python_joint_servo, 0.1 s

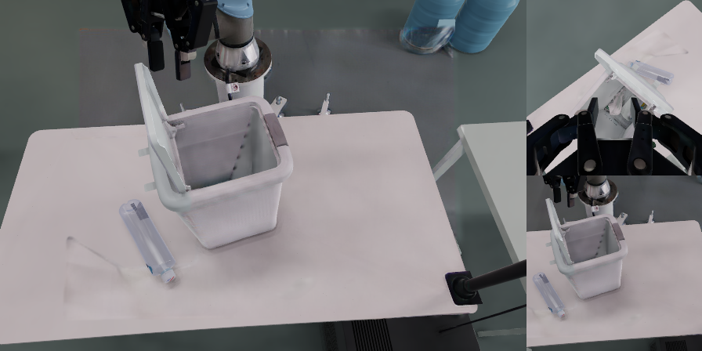R joints 131 -87 -74 -84 77 47, 540 216 530, 46 10 -88, -11 -98 -17, 44. Camera 795 474 858, -42 -20 -89, -42 91 -1
arm.servo_j([2.286, -1.523, -1.291, -1.458, 1.336, 0.821])
arm.gripper.move(0.044)

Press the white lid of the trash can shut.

arm.servo_j([2.219, -1.615, -1.144, -1.594, 1.415, 0.991])
arm.gripper.move(0.029)
